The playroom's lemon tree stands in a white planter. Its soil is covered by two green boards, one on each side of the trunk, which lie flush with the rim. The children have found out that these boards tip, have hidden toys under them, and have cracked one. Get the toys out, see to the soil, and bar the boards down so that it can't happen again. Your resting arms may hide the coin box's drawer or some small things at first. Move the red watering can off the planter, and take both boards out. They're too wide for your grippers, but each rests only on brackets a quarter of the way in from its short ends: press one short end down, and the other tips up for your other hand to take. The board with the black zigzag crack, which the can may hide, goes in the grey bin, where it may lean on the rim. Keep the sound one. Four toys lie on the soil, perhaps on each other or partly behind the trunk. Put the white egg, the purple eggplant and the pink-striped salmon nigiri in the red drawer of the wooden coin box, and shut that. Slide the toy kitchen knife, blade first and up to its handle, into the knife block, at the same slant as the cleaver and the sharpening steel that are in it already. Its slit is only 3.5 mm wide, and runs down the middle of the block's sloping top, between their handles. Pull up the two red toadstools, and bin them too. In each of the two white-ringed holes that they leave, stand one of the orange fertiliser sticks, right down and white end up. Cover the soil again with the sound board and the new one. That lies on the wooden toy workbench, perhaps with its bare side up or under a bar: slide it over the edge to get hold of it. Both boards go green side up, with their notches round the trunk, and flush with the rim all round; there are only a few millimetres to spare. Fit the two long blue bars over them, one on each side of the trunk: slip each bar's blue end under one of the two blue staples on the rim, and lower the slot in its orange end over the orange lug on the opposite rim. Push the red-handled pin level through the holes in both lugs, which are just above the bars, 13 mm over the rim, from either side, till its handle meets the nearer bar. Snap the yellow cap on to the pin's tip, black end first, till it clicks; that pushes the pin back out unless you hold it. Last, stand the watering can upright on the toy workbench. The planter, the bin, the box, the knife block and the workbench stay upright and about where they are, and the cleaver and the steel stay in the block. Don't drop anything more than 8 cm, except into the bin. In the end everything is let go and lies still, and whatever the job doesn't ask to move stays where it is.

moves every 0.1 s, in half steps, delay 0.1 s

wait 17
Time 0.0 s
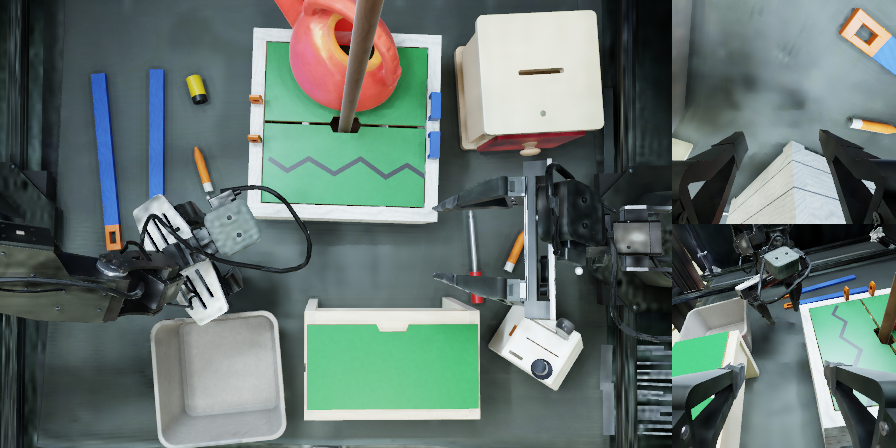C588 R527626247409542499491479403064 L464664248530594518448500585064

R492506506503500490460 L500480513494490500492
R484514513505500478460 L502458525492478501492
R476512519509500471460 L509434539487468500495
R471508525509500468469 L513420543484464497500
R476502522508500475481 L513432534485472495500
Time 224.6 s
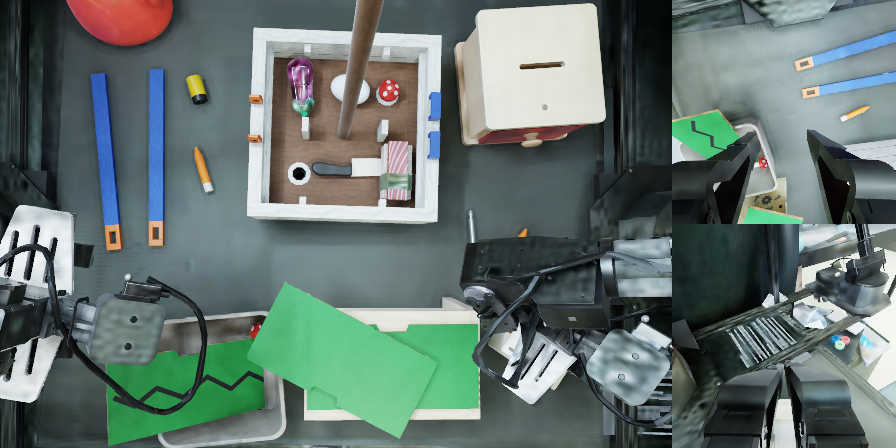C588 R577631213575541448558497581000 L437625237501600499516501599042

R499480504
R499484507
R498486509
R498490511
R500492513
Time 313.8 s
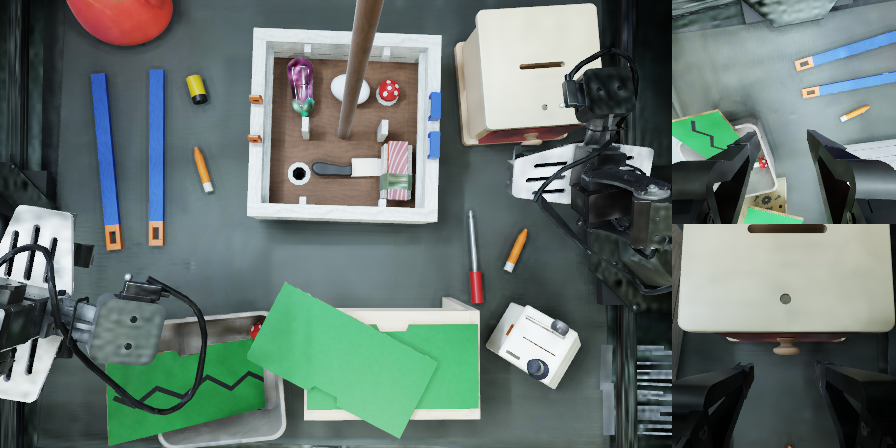C588 R565655277497590543400499494050 L437625237501600499516501599042

R497516516
R500516513
R502518510
R506518508
R506516508
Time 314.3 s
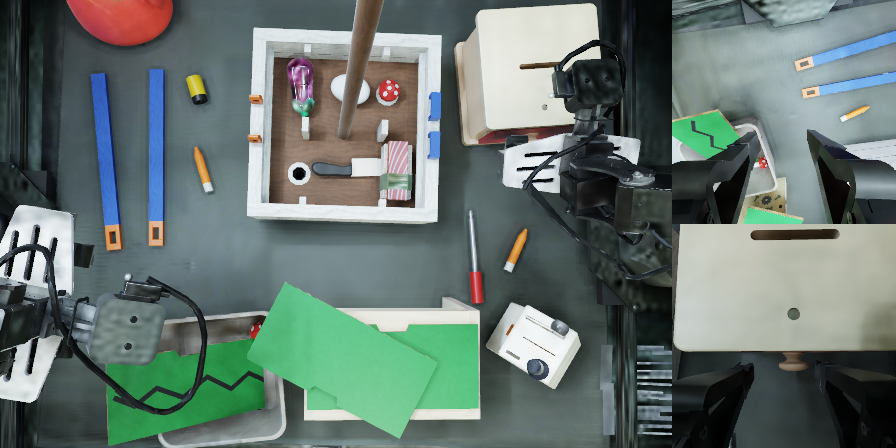C588 R564658280496590543400498495050 L437625237501600499516501599042

R508516507
R508514507
R506512505
R506512505
R509514505
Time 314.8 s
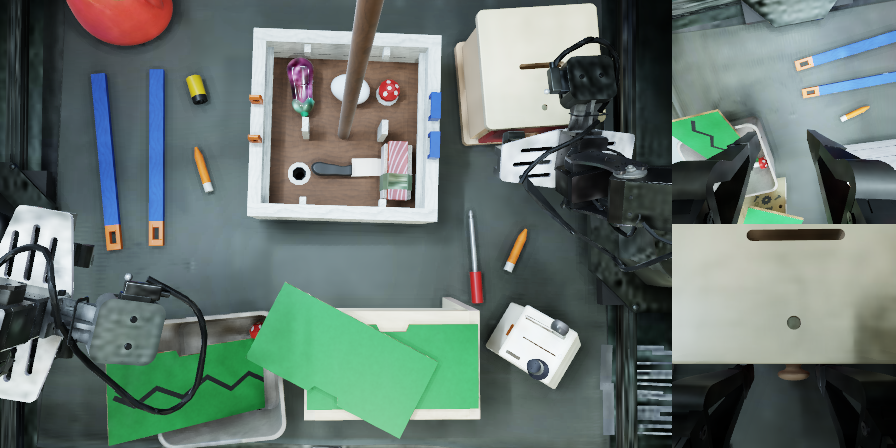C588 R564660282496590543400498494050 L437625237501600499516501599042

R509514505
R509512502
R508508499
R507506498
R508504499
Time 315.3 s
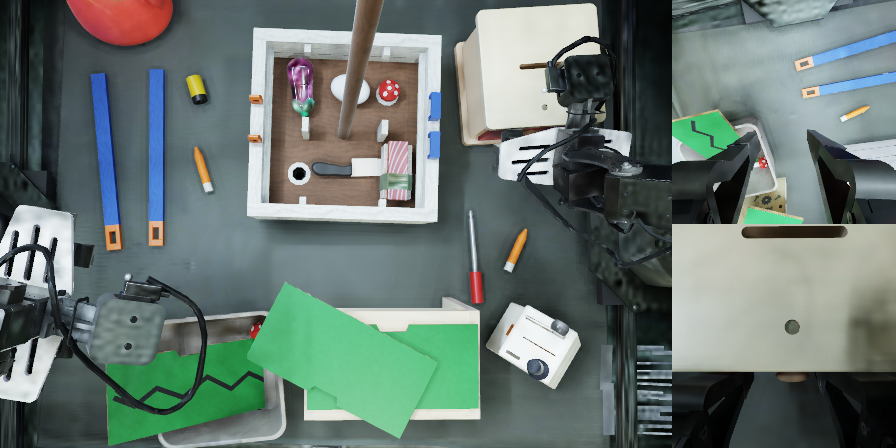C588 R564662283496590543400498494050 L437625237501600499516501599042

R508504499
R507504498
R507504498
R506502500
R506502500
R507504498
R506502500
R506502500
R507504498
R507504498500500497460
R506502500500500497460
R507502498500500497464
R504502498498500499475
R504500498498500499475
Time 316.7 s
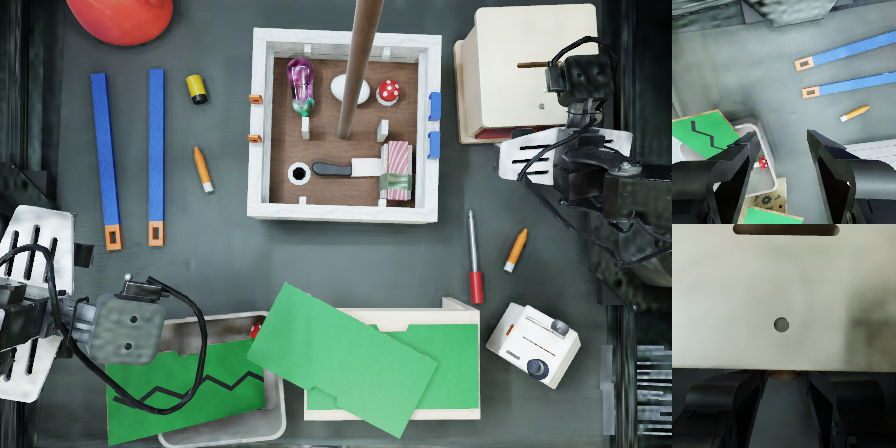C588 R564662283497590543400499495026 L437625237501600499516501599042

R504502498498500499475
hold
R504500498
R504502480
R507502461
R507502446
R508502441
R510502440
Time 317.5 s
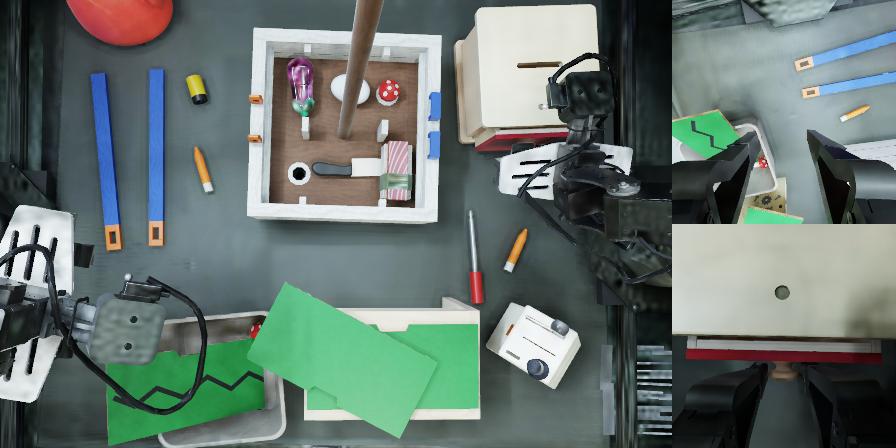C588 R564662278497590543400499495026 L437625237501600499516501599042

R511502441
R510502445
R510502448
R509502455
R510502461
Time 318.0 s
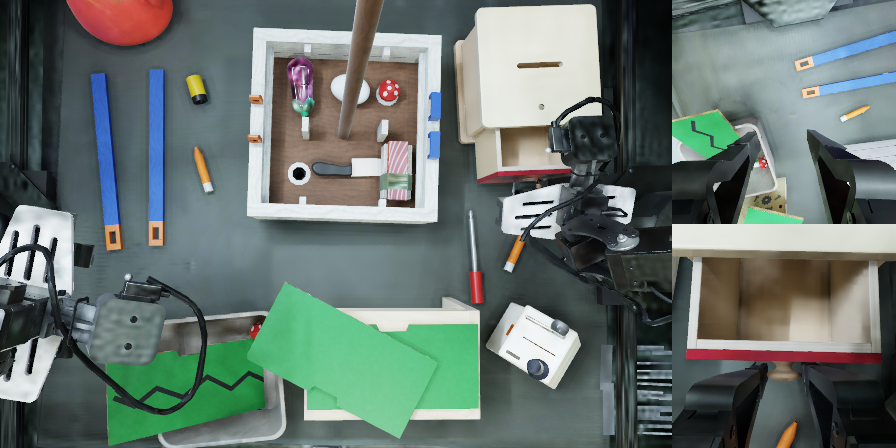C588 R565662266497590543400499495026 L437625237501600499516501599042

R509502468
R506502471
R505502475
R505502478
R507502480
